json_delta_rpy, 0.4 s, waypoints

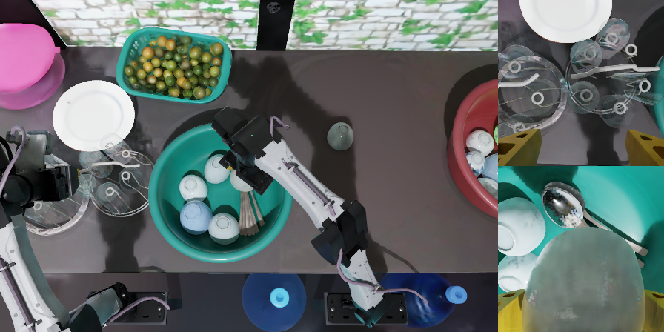R 315 2 154, -3 9 -100, -61 -79 -5, 73. L 265 397 308, 47 0 -88, 2 -100 1, 58. Camera 26 -8 1084, 32 0 -95, 0 -100 0

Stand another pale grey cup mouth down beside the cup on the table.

{"right": {"position": {"x": 34.4, "y": -149.7, "z": 36.9}, "rotation": {"roll": 1.7, "pitch": -2.6, "yaw": 0.1}, "grip": 0.34}, "left": {"position": {"x": 13.6, "y": -139.9, "z": -46.6}, "rotation": {"roll": -4.0, "pitch": 8.3, "yaw": -4.6}, "grip": 0.62}}
